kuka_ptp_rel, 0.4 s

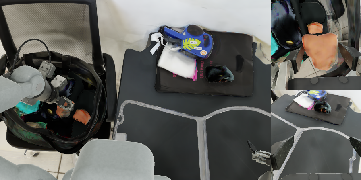R joints -131 51 109 121 49 -34 -55, 299 -437 223, 73 33 -60, 41 -91 -1, 100. L joints 84 46 -32 -122 -134 36 -3, 363 264 134, 10 -17 -98, -34 -93 13, 65. Camera -70 -55 1390, 39 5 -92, 12 -99 0

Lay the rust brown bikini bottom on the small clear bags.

L: PTP_REL {A1 3.88, A2 10.14, A3 -4.88, A4 3.29, A5 -9.13, A6 -3.98, A7 2.88}
L: GRIP(24.0)
